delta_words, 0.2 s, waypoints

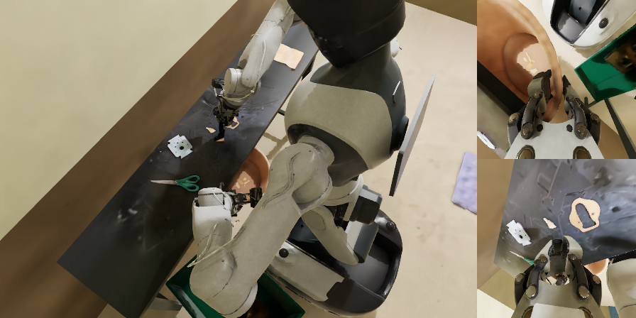R -65 924 654, -32 94 9, 94 30 17, 16. L 3 1057 368, 35 87 35, 8 34 -94, 15. Camera 996, 0 88 47, 100 0 0

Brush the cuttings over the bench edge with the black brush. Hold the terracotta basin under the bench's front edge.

R left 35 down 8 away 58 tipaway 1 cw 1 tipleft 1 close 16 L right 0 close 15
